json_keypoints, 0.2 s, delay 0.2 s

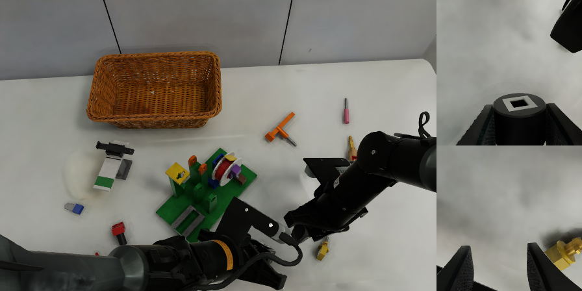R 174 -161 62, -18 35 -92, 16 -91 -37, 35. L 150 -73 63, 23 -60 -77, -63 -70 35, 31. Camera -1 15 684, 52 -4 -85, -9 -100 0
{"right": {"points": [195.7, -202.6, 172.7, 170.0, -135.9, 72.5, 178.7, -186.2, 51.9]}, "left": {"points": [122.2, -1.1, 155.4, 134.3, -90.4, 72.2, 166.2, -54.8, 54.3]}}

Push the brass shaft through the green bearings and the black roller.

{"right": {"points": [204.8, -234.2, 184.5, 218.8, -187.6, 71.5, 221.1, -241.1, 62.7]}, "left": {"points": [148.5, -8.1, 179.1, 168.8, -70.4, 78.1, 175.6, -53.0, 70.8]}}
